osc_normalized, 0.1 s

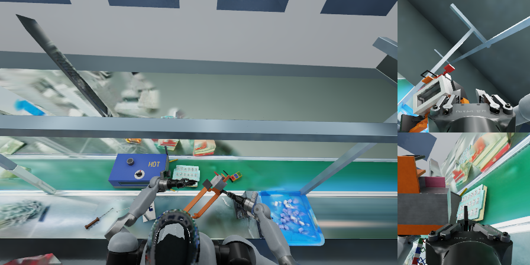R 407 -247 186, 57 74 -35, 16 -52 -84, 8. L 393 -53 341, -12 -92 38, -69 35 63, 32. Camera -62 -48 1348, 66 -2 -75, 0 -100 3

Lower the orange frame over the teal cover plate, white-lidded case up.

[0.112, 0.048, 0.066, 0.019, -0.146, 0.087, 1.00, 0.004, 0.005, -0.004, 0.006, -0.005, 0.002, 0.38]
